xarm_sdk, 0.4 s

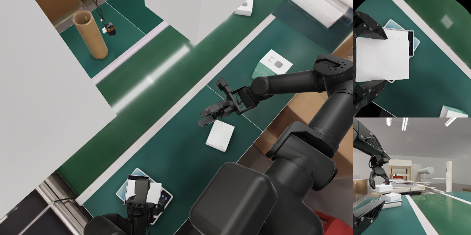R 316 -212 200, 35 94 0, 0 -1 -100, 108. L 253 132 117, 22 -27 -94, -77 -64 0, 93. Camera 166 59 1075, 24 -25 -94, -72 -69 0
right.set_servo_cartesian([316.3, -212.1, 199.6, -90.2, -0.2, -20.3])
right.set_gripper_position(850)
left.set_servo_cartesian([253.1, 132.2, 117.3, 179.9, -20.3, -50.1])
left.set_gripper_position(731)

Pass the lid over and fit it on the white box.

right.set_servo_cartesian([316.3, -212.0, 199.6, -90.3, -0.2, -20.3])
left.set_servo_cartesian([301.7, 150.2, 112.9, 172.2, -24.6, -47.3])
left.set_gripper_position(707)
